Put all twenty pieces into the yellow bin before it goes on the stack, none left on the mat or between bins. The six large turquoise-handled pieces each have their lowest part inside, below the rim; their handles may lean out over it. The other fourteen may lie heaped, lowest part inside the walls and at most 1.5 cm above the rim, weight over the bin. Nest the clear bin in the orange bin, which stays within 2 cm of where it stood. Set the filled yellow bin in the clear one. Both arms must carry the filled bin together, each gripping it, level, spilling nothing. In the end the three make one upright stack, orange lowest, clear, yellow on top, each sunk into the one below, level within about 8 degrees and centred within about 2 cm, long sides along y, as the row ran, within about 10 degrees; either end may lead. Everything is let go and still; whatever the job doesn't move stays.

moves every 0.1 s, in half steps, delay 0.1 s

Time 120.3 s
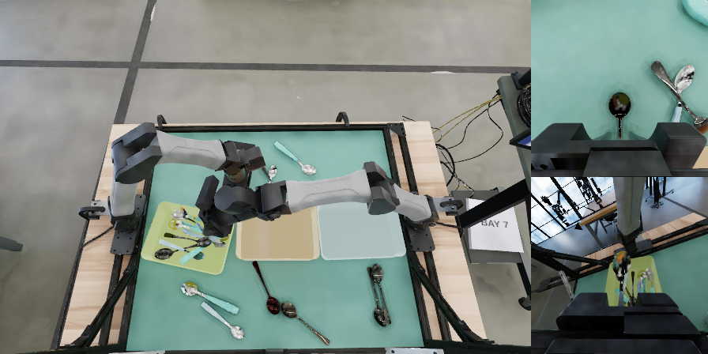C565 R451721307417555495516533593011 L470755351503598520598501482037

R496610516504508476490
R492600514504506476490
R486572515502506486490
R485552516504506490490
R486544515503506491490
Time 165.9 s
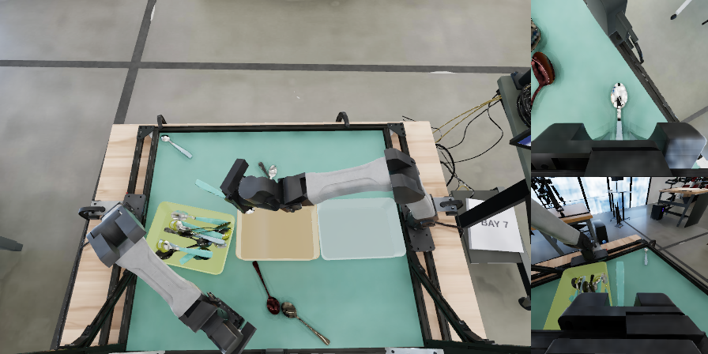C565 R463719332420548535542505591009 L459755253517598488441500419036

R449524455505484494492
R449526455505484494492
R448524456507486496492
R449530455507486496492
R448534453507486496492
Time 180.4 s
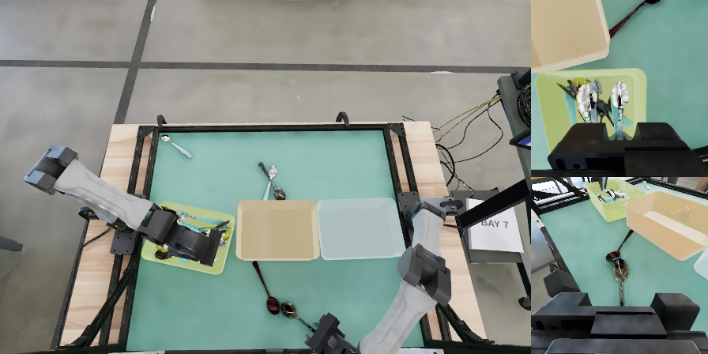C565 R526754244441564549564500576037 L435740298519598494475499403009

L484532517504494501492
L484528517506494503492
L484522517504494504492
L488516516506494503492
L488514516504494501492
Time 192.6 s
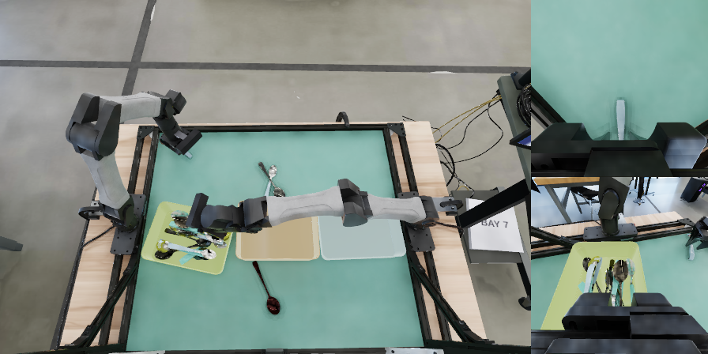C565 R448742317427566519524498597005 L413755397517598488438502422036

R498504493
R498502490
R498502490
R498502490
R498502490
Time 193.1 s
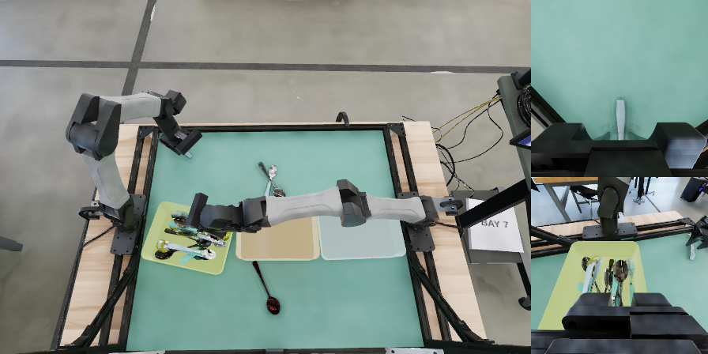C565 R448743317427566519523498597005 L413755397517598488438502422036

R498502493
R498502493
R500502494
R500502494
R500502494
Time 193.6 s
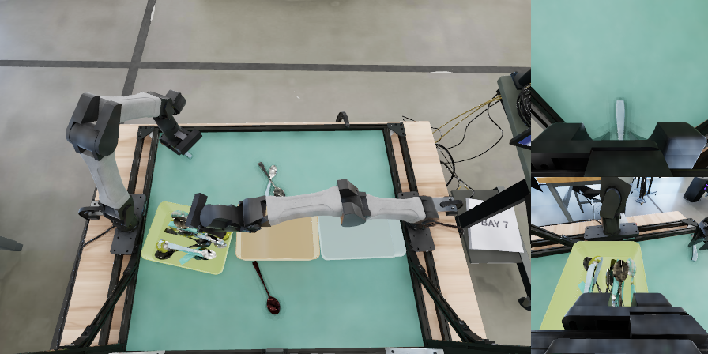C565 R447742317427566517522499598005 L413755397517598488438502422036

R501502496
R500502497
R501504499
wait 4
R500502500500502500532 L500502500500500500464
R500502500500502500532 L500504500500500500464
R514478488496504504527 L500504500500500500479
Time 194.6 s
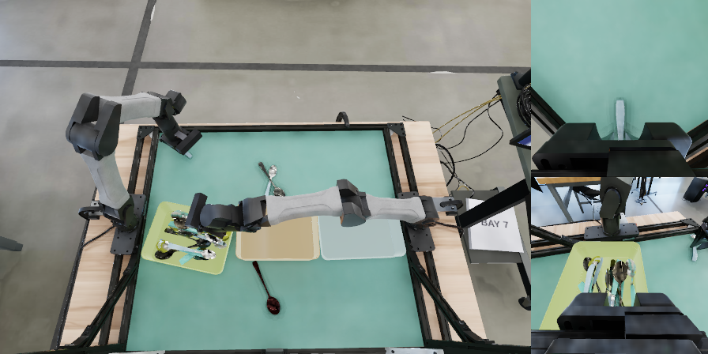C565 R447742318427566518523498597031 L413755397517598488438501422008

R527456465493504510506 L501502501500500500492
R542428455492506512500 L501502501500500500492
R544384445486516512500 L500502503500500500492
R544358445480526509500
R529376461483524512500
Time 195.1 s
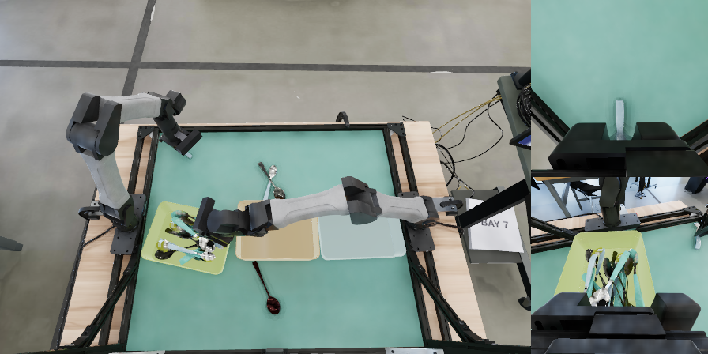C565 R454744312430570516525503597038 L413756397517598488438501422008

R520388470483530515500 L501474496
R526398475483536509500 L504444490
R537400472483542506500 L508422483
R530394459482544513500 L518400492513500495492
R535406454483548515500 L530390495518500492492
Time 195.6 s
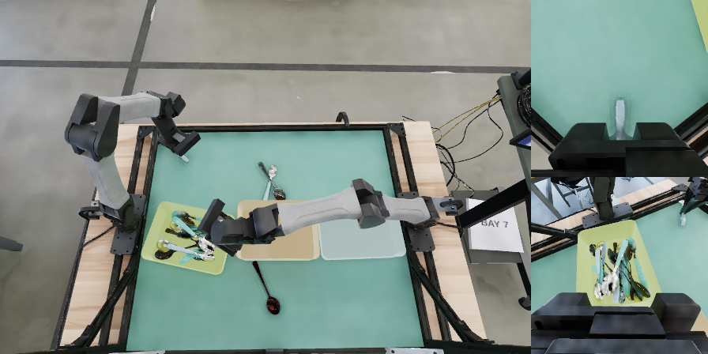C565 R464737303440577520543510589038 L412751391514597482437494422008

R538412454485550516500 L531394488517498494492
R537414458488552519500 L524422495514498494492
R536414462488552522500 L516446507514496494492
R536420465489552523500 L512462514511496494492
R539430468492552523500 L510466512510498495492
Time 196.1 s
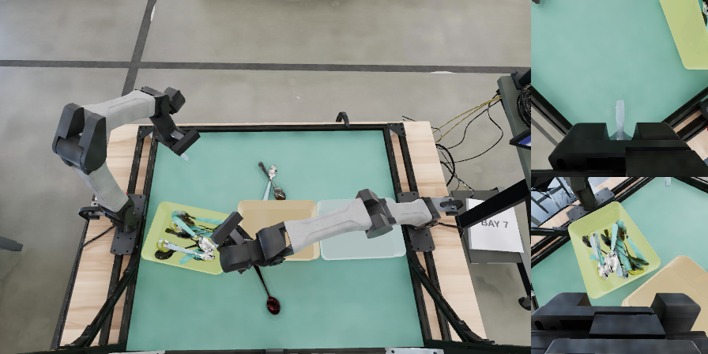C565 R474735291448580529565515574038 L414742388515598484437497422008

R546446469496550521500 L509466514510498495492
R547460467498548520500 L510466515511498494492
R549466469501546520500 L510468512510498495492
R544464470502544524500 L509478508507500496492
R540466472502540527500 L503492503
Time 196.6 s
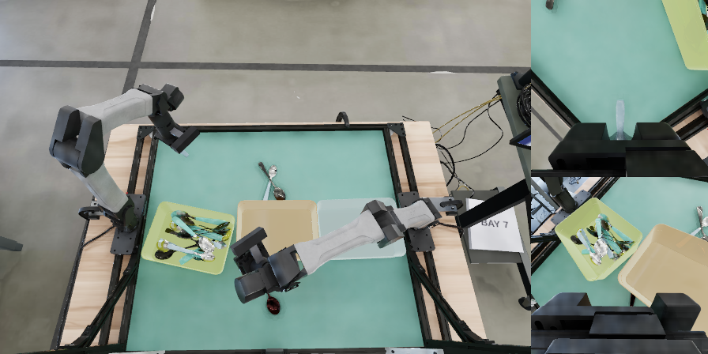C565 R485737281456580541581517556038 L415737390517598489438502422008

R540468472504536525500
R525458488502526524500
R517460491504522523500
R515466495505518518500
R515468495506516517500
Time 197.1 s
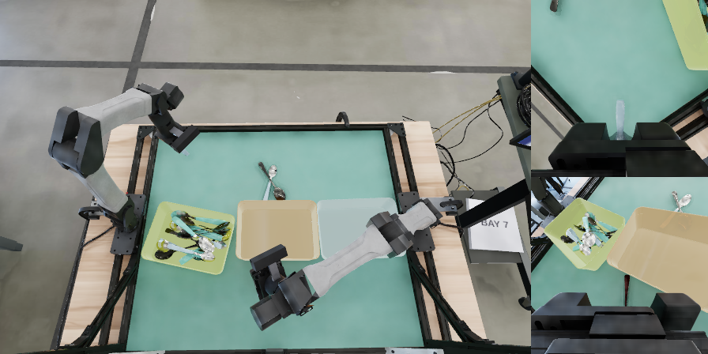C565 R492741276458577549588520544038 L416737390517598489438502422008

R510470495506512514500
R508480497506508511500
R501486501505506510500
R500492503506504508500
R501498501506502505500
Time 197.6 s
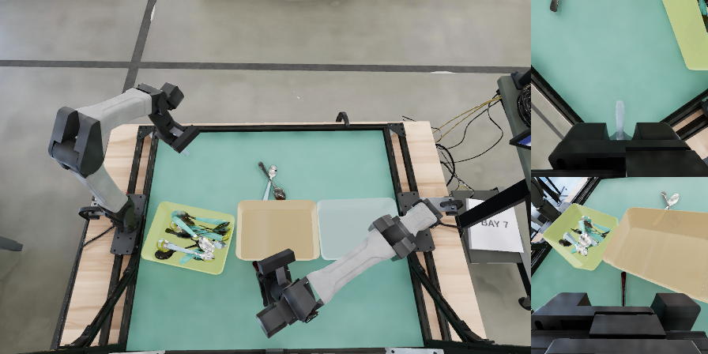C565 R494740274459576551589521540038 L416737390517598489438502422008

R504502501507502504500
R506508500509500503500
R507514501509500503500
R506510503509500503500
R504506507509502503500
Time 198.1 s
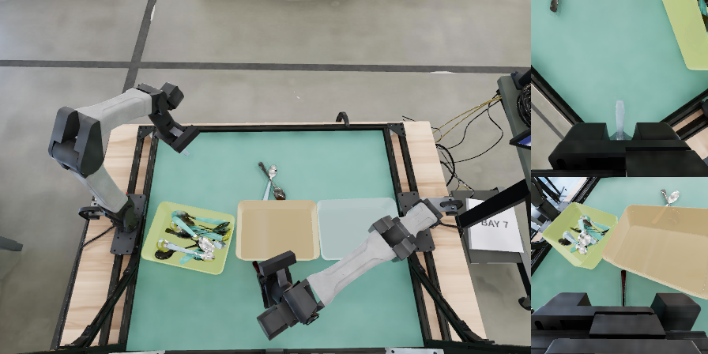C565 R495742272459576551589522540038 L416737390517598489438502422008

R502500507509502503500
R502500507509500503500
R502496507507500504500
R499490507506500505500
R500492506506500505500
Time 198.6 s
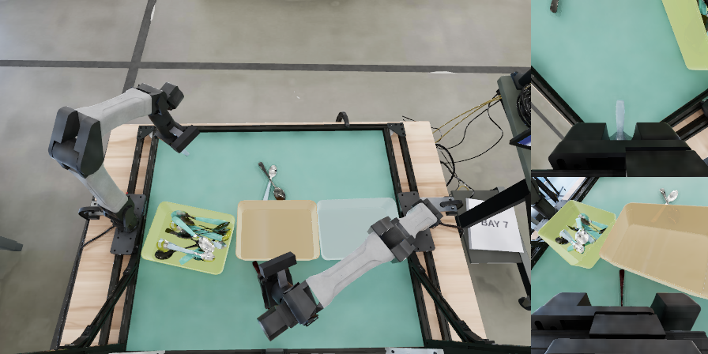C565 R495744273459575552589520540038 L416737390517598489437503422008

R500490503
R499488501
R499486499
R497486500
R499488499
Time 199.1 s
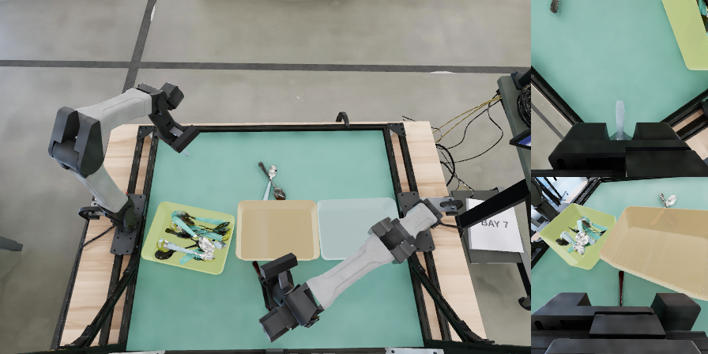C565 R495744273459573554589520541037 L416737390517598489437503422008

R499488499
R499488499
R499486499
R499488499
R499490499
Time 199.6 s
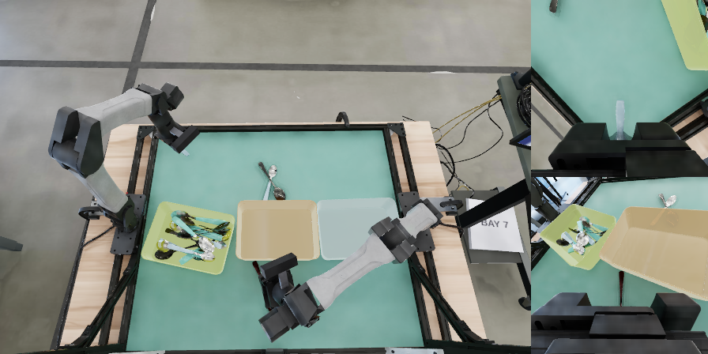C565 R495743273458573554589521541037 L416738389517598489437502422008

R500496500
hold
hold
hold
hold
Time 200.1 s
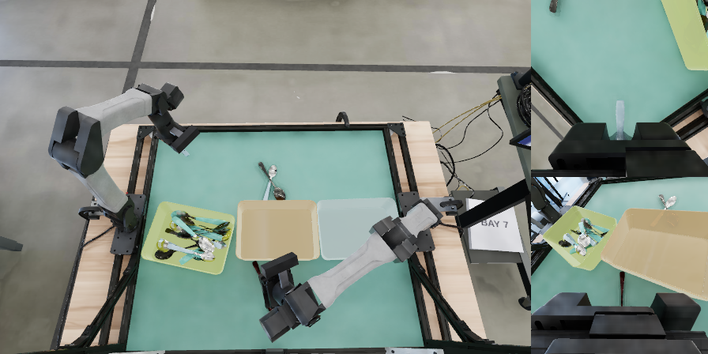C565 R495742273458573554589522541037 L416738389517598489437502422008

R493512507500500497500 L506492479
R486524515 L511484456
R485536519503502494500 L515480440500496503492
R485548527505502491500 L518482432499492504492
R485558533505502489500 L515488432497488506492
R483572533507500487500 L512492429499484507492
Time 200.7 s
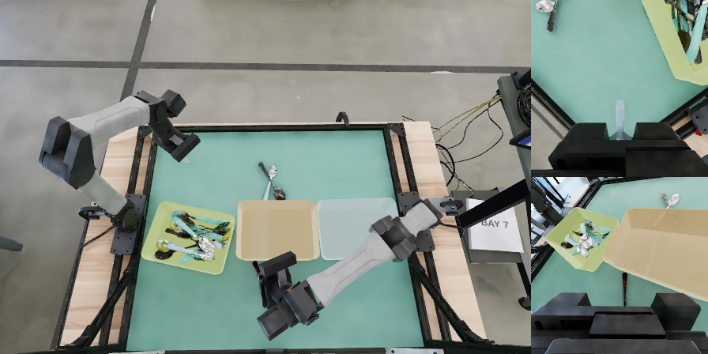C565 R492742274456573553588525539037 L419734378517598489436503423008

R490580529508500486500 L511494430500482508492
R497582527509498481500 L508494430500478508492
R501574520508498483500 L505494433500476511492
R501566517508498486500 L504496435500474511492
R499556513505500489500 L505496433503474511492
